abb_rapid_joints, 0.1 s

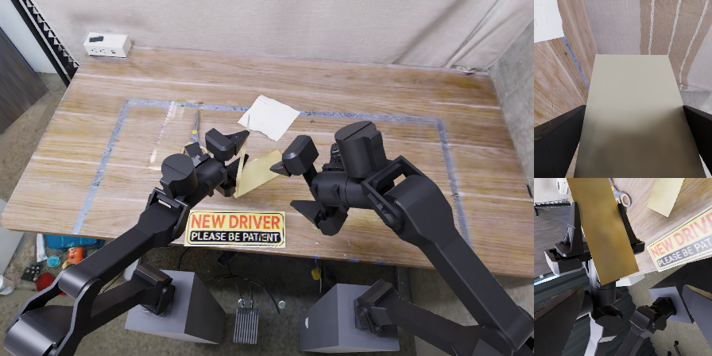R joints 40 59 71 -54 -21 82, 178 -25 295, 31 72 -63, -40 -50 -77, 85. L joints -24 59 24 30 13 -90, 306 68 226, 79 -60 -9, 8 -4 100, 78. Camera -103 3 838, 48 1 -88, 7 -100 2
T_ROB_R: MoveAbsJ [39.7,59.1,71.1,-54.2,-20.7,82.0], vmax, fine, tool0;
T_ROB_R: g_MoveTo 84.9;
T_ROB_L: MoveAbsJ [-24.2,59.1,24.0,29.7,12.8,-89.8], vmax, fine, tool0;
T_ROB_L: g_MoveTo 77.5;

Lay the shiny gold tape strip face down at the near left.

T_ROB_R: MoveAbsJ [43.1,67.7,75.3,-56.0,-17.7,78.8], vmax, fine, tool0;
T_ROB_R: g_MoveTo 86.0;
T_ROB_L: MoveAbsJ [-16.4,59.8,23.8,23.8,8.9,-74.6], vmax, fine, tool0;
T_ROB_L: g_MoveTo 71.6;
